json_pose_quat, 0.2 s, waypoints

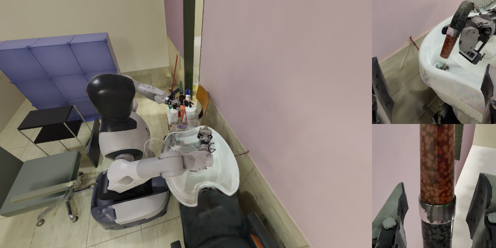R 524 41 418, 27 96 3, -96 27 2, 59. L 410 219 504, 69 -72 4, -72 -69 1, 87. Camera 259 -670 1249, 12 69 -72, 98 -18 -1
{"right": {"position": [0.524, 0.041, 0.418], "rotation": [0.567, -0.415, 0.558, 0.442], "gripper": 0.059}, "left": {"position": [0.410, 0.219, 0.504], "rotation": [0.287, 0.637, -0.269, 0.663], "gripper": 0.087}}

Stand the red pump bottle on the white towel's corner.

{"right": {"position": [0.522, 0.032, 0.418], "gripper": 0.060}, "left": {"position": [0.400, 0.286, 0.496], "rotation": [0.226, 0.683, -0.219, 0.659], "gripper": 0.100}}
